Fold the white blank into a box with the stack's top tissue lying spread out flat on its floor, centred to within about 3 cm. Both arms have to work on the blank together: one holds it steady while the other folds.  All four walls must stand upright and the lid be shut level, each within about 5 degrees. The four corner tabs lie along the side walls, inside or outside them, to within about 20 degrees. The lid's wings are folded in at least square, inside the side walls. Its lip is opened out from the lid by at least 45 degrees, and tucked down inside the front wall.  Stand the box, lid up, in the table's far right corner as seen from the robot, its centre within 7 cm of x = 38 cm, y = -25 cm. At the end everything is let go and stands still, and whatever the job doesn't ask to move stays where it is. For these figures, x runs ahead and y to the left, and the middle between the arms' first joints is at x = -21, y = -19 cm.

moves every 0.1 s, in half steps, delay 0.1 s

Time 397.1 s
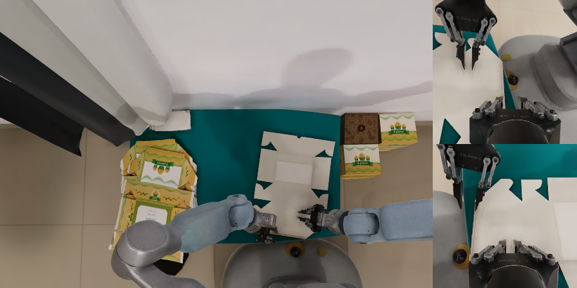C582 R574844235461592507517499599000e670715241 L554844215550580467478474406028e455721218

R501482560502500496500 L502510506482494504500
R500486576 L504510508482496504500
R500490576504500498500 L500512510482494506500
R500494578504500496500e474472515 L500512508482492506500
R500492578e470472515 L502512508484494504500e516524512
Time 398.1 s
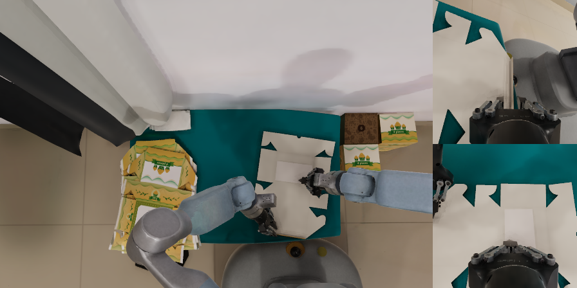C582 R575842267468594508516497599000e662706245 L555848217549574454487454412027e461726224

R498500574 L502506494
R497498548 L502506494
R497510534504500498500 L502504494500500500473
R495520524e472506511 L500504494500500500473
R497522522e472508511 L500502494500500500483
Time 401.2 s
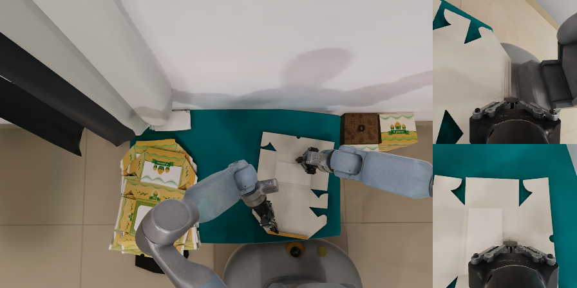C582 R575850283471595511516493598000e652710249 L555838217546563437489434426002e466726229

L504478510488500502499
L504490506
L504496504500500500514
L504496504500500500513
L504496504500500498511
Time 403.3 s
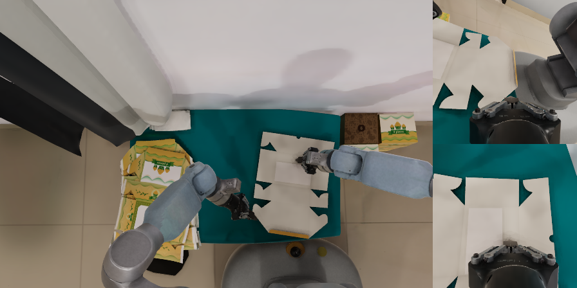C582 R575850283471595511516493598000e652710249 L534831231565565461483462409000e448718209

L478526520518492490500
L486516510510496494500
L488514508508498496500
L490514510510498494500
L486514510508496494500
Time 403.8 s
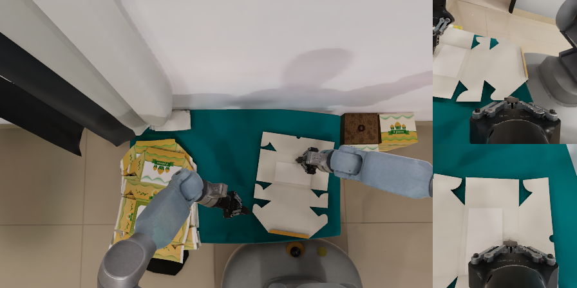C582 R575850283471595511516493598000e652710249 L531835235571564471484475405000e445721204

L486514506506496496500
L490512506506498498500
L490512504506498498500
L490510506506498496500
L490510504504498496500
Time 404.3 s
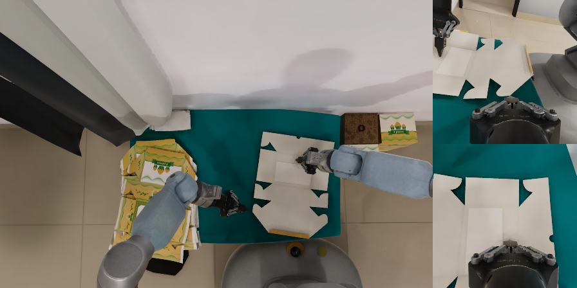C582 R575850283471595511516493598000e652710249 L529837238574563476485481403000e444722202

L492510504
L494506500
hold
hold
hold
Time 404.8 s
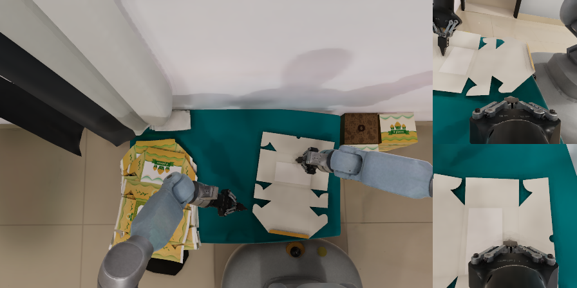C582 R575850283471595511516493598000e652710249 L528838238575563477485482403000e445724203

hold
L508530496
L514558496
L514558492
L526532487
L548510487e504516500
L538482495e496502492
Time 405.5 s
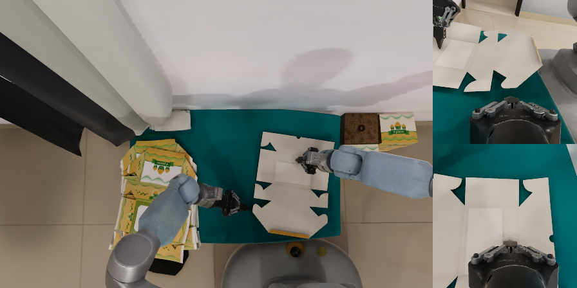C582 R575850283471595511516493598000e652710249 L533847238574563477486482403000e447728206

L516460508
L510452518
L522452517
L534454511
L534458509
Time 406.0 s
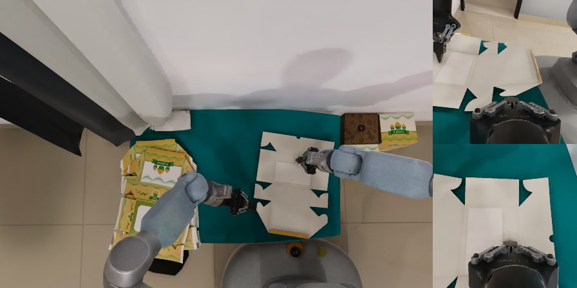C582 R575850283471595511516493598000e652710249 L540837239574563477485481403000e447726205

L540466505
L546474503
L552486497e504512504
L556494493e506518506
L552508485
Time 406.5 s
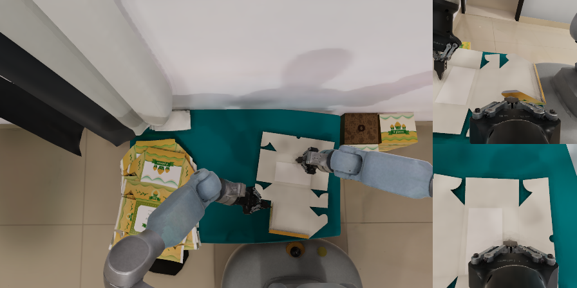C582 R575850283471595511516493598000e652710249 L551832240575563477486482403000e447726207

L548516481
L530516485
L516510490
L504506496
L502504496
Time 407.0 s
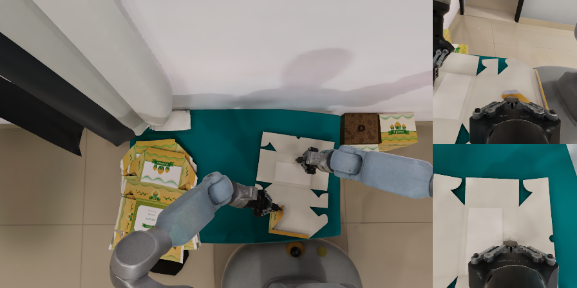C582 R575850283471595511516493598000e652710249 L558834238575562477485482403000e449729208

L470512503502500502500
L442520505504500500500
L428524510504498502500
L428526510
L428524512504500500500e487508470
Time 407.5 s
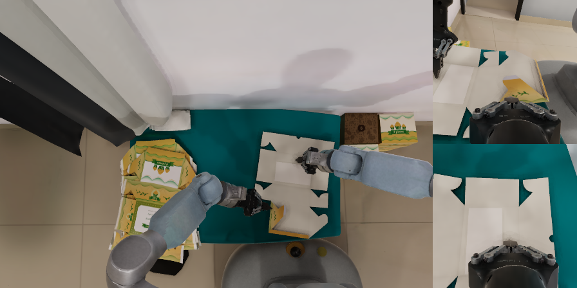C582 R575850283471595511516493598000e652710249 L549837239575563478485485402000e447728206

L426526512e487512470
L432530520504496502500
L439532529
L441532527504498500500
L475534543
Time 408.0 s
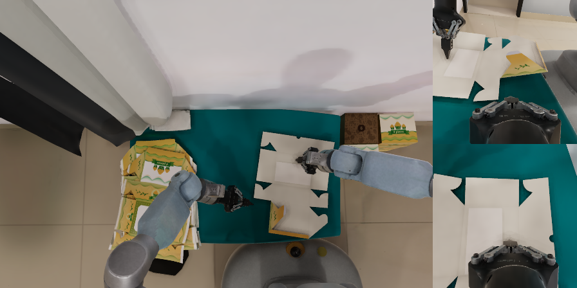C582 R575850283471595511516493598000e652710249 L531844244575563481485489402000e447731203

L505540554504500500500
L521532554
L527520525
L536508501e506516498
L534490495e498508490
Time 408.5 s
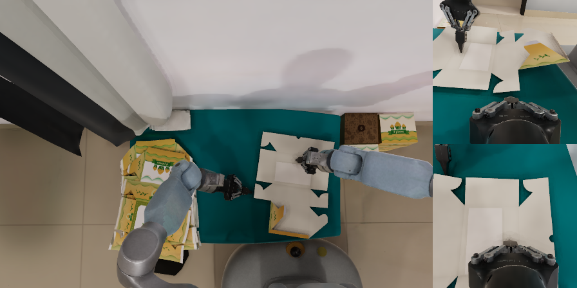C582 R575850283471595511516493598000e652710249 L536850253575564483485491402000e451736209

L524474501
L514464508
L516458510
L524456509
L528458507
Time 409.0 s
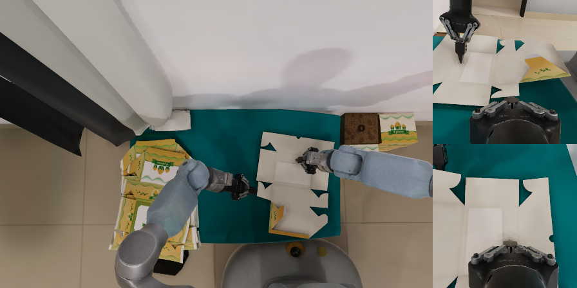C582 R575850283471595511516493598000e652710249 L542842254575563482485490402000e450735208

L532466505
L536470503
L528480501
L520488502
L508496502e500506494
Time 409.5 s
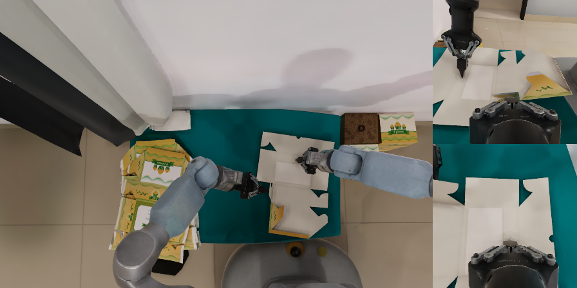C582 R575850283471595511516493598000e652710249 L548837254575563482485490402000e450733208

L504498502e498506494
hold
hold
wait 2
L472514503504500500500
L444524507508500500500
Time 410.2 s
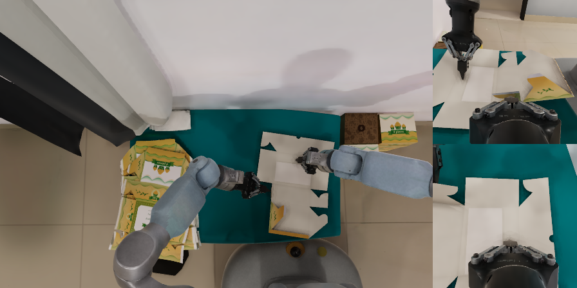C582 R575850283471595511516493598000e652710249 L548837254576563483484492402000e450734207

L438528509508498502500
L444530519508498500500
L449534527508500498500
L453534527506498502500
L477530543506498502500e516528510
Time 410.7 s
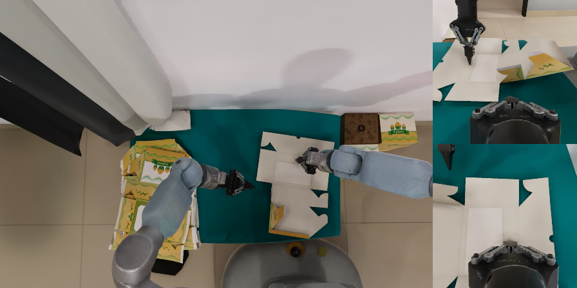C582 R575850283471595511516493598000e652710249 L534844260576564488485499401000e450736206

L497526560508500498500e529538523
L503522558508500498500
L509520558508498500500
L519518564510500500500
L525512555508500498500
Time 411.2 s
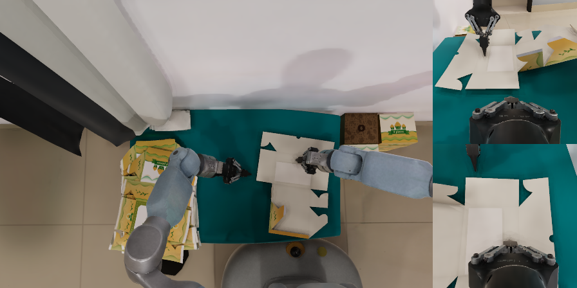C582 R575850283471595511516493598000e652710249 L535849272577564492485505401000e455742211

L529506525
L536502503e506516496
L536492493e500510492
L528484493
L522470497
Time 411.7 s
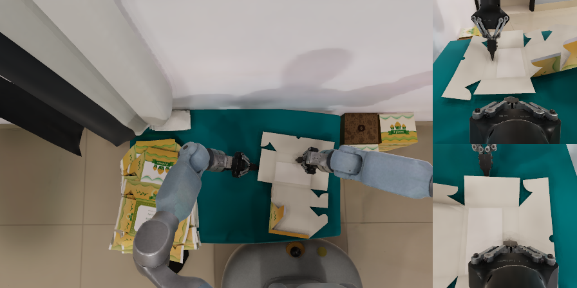C582 R575850283471595511516493598000e652710249 L543849276577563493485508401000e459745213

L522460499
L532454499
L536460497
L532472497
L524482499
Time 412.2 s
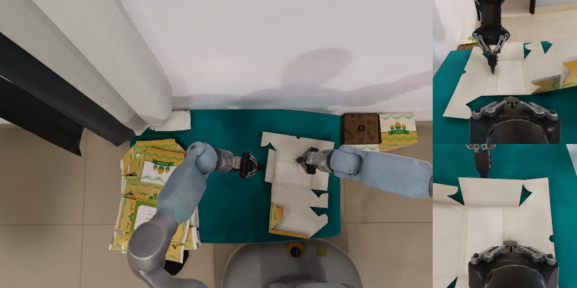C582 R575850283471595511516493598000e652710249 L549841275577563493485508401000e457742212

L516490500
L514492500
L514492502
L512492502
L510492502
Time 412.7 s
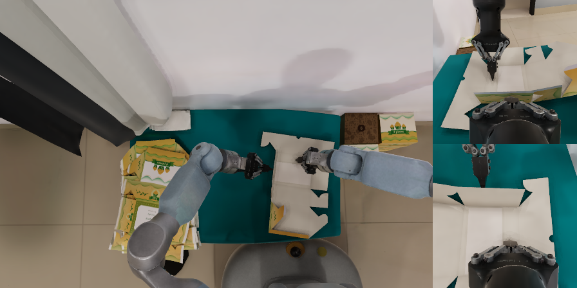C582 R575850283471595511516493598000e652710249 L552839274577564494485508401000e457742213

L510494502
L512496502
L510496502e502508496
L508496502e500508496
L504498500
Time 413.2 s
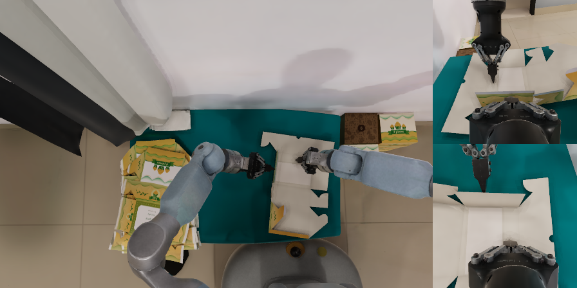C582 R575850283471595511516493598000e652710249 L554839274577564494485508401000e457742212

hold
hold
L474508505506500500500
L446518509512500498500
L436522509510498500500
L438524519510498500500
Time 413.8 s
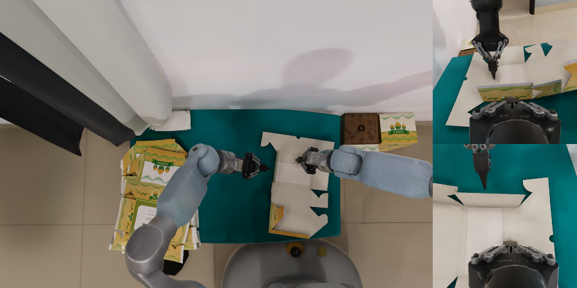C582 R575850283471595511516493598000e652710249 L548840275578563496485513402000e456743211

L443522529512500498500
L447524529510498500500
L469522545510498500500e518528506
L485522562512500498500e534538517
L491518558510498498500
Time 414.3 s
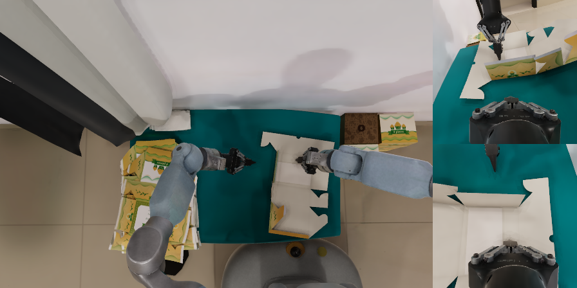C582 R575850283471595511516493598000e652710249 L538845283578562502485523404000e457746210

L493518560510498500500
L504518568512498498500
L509512564510498498500
L509506564512498500500
L516502570514498500500e551528527
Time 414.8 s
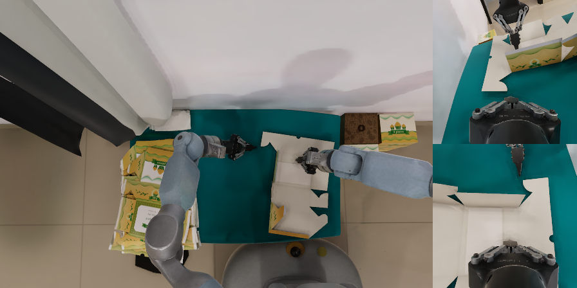C582 R575850283471595511516493598000e652710249 L539850299580560509486533407000e468753218

L519498560510500498500e548528521
L529500527
L532504505
L532490491
L522476488
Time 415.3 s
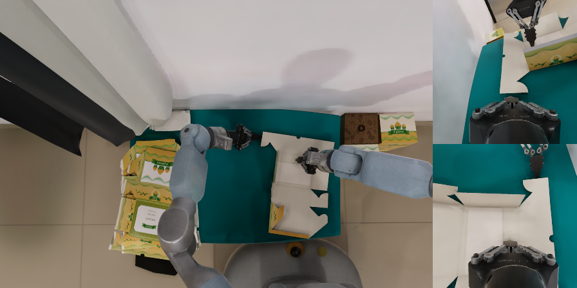C582 R575850283471595511516493598000e652710249 L546849306580559512486537408000e474756221

L510464488
L514456488e463490473
L526452485e469494475
L534454485
L538464483
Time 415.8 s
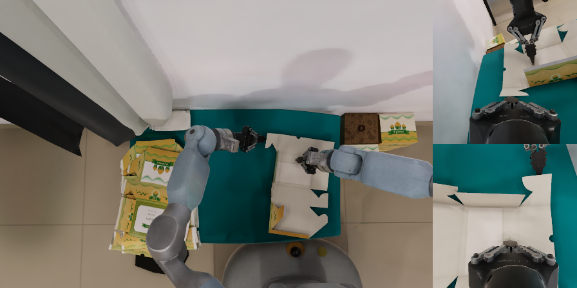C582 R575850283471595511516493598000e652710249 L551840302580559511486536408000e468754216

L542470485
L532480491
L518490496
R506472492498500508500 L504496500
R512442488496500514500
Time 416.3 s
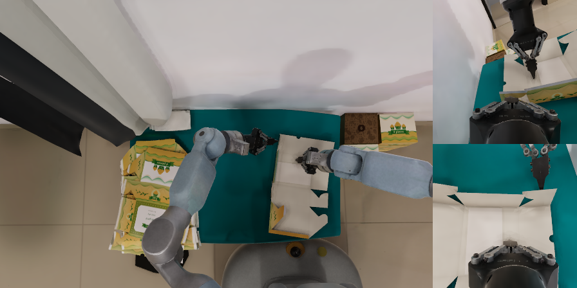C582 R575849282469595511516494599000e655709247 L557836300580559511486537408000e465753215

R514430490496500516500
R519442474496500516500e577480466 L490488504
R533454457496500518500e591490456 L482478504
R539460451494500518500 L480470506
R537464447496500518500 L500466490498496510500
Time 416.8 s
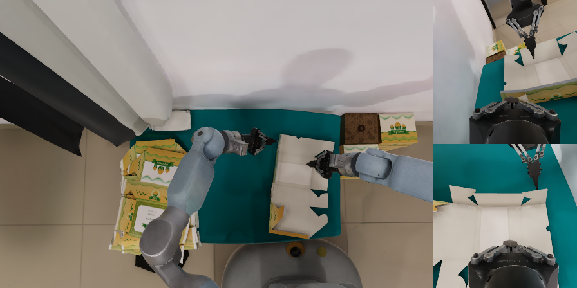C582 R584836275456590508517500599000e672704239 L555833300580559511486537408000e464751214

R539468447496500518500 L519464472494496518500
R541474441494500516500 L537456459494500518500e478482487
R537478441496500516500 L543472455494500520500e490492494
R535484437496502518500e570514432 L547484457494498520500
R534488433494502518500e568520430 L549492455492498518500
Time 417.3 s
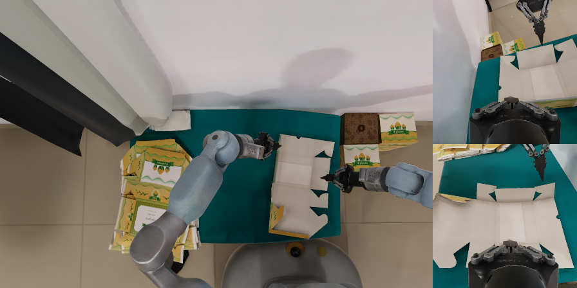C582 R593831264445583506517504598000e687702227 L559828293568572511485529405000e460748213

R528492433494502518500 L549504459492498518500
R524496431494500518500 L549518463492498520500
R526502429494500516500 L549524463492498520500
R526504431494500516500e543524435 L537534475492498520500
R522506429494500518500e539528435 L526548485493498522500
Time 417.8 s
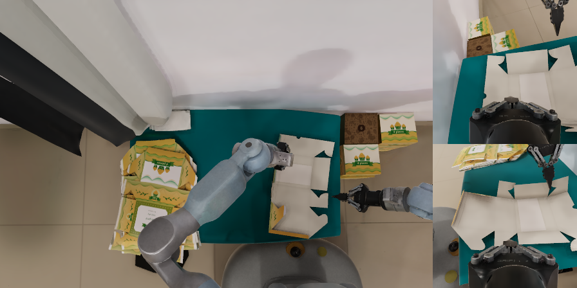C582 R602831247433574504517510598000e700706212 L570832285553584508485519403000e465748218

R521506436496502518500 L518554494493498522500
R511502462498502510500 L512532496496500512500
R503512468496502508500 L504528500496498510500
R493514468498500510500 L496534504496496512500
R499522466498500508500 L504534500494498512500
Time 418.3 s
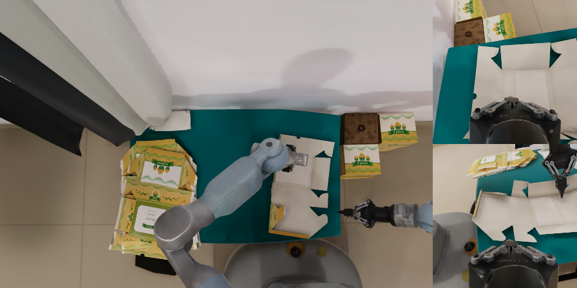C582 R605834234424565502516515597000e706711202 L573843283540592504484511402000e474751225

R497516474498500506500 L500528500496498510500
R498512480498500506500 L500520502498498508500
R498508484 L500518500498500508500
R500508488500500504500e504514492 L502514500498500506500
R498504492e504512492 L500510500
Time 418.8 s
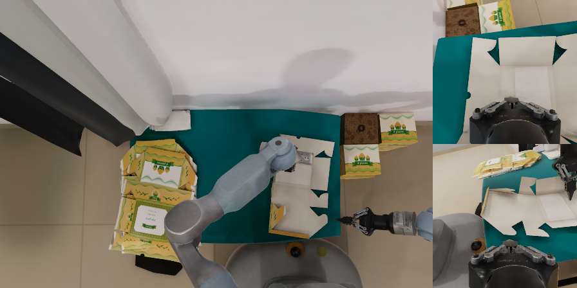C582 R604837228422562501515517597000e706714203 L573848283533594502485508401000e479752227

L498510500
R498496506 L500512500
R498496508 L500514498
R498496506 L500514498
R500496504 L500512498
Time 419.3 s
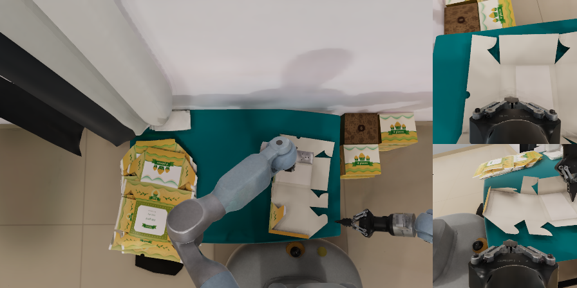C582 R604838227421561501515517597000e706715202 L573850283533594502485508401000e480752228

L502508498
L502508498
L502508498
L502508498
L502508496
L502508496
L502508498
L502508498
R488528496 L502508498
R476556491 L502508496
R482552488 L502508496
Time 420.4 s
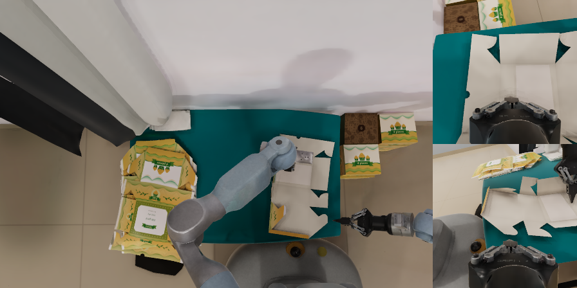C582 R601842227421561502515517597000e704717204 L573850283533594502485507401000e480753228

R472526499 L502508498
R450508511 L502508498
R464486509e498508500 L502508496
R492470504e515492478 L502508496
R498464512 L502508498
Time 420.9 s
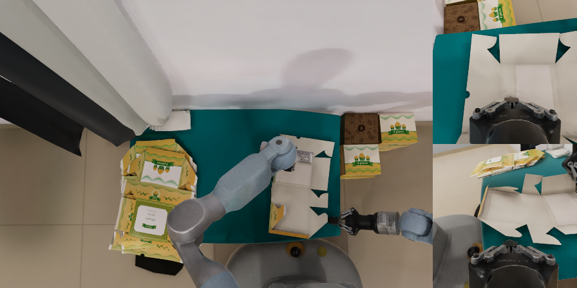C582 R596843228421561502515517597000e701721209 L573850283533594502485507401000e480753228

R482458516 L502508498
R472458519 L502508496
R470462517 L502508496
R464468515 L502508498
R458474513e494506508 L502508498
